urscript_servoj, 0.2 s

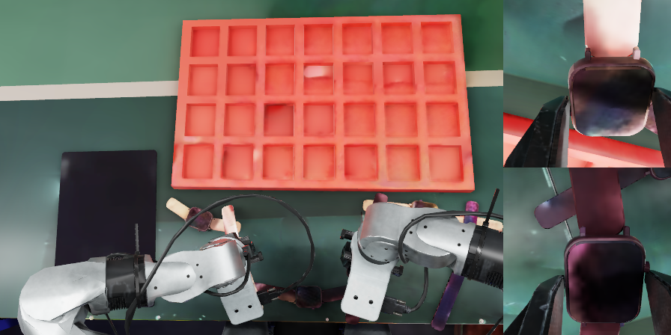R joints -77 -60 79 -23 3 -8 76, 185 -88 102, -20 7 -98, 29 96 1, 35. L joints -83 68 -91 -42 18 12 -73, 206 104 84, 14 0 -99, -30 95 -4, 35. Camera 158 9 845, 24 9 -97, 0 -100 -9
servoj([-1.3506, -1.0464, 1.3832, -0.3976, 0.0477, -0.1420, 1.3293]) # right
rq_move(145) # right
servoj([-1.4538, 1.1852, -1.5934, -0.7332, 0.3182, 0.2041, -1.2677]) # left
rq_move(147) # left

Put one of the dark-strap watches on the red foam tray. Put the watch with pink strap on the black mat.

servoj([-1.3901, -1.0879, 1.3407, -0.3889, 0.1357, -0.1292, 1.3573]) # right
rq_move(255) # right
servoj([-1.4885, 1.2587, -1.5666, -0.7237, 0.2755, 0.1088, -1.2635]) # left
rq_move(255) # left
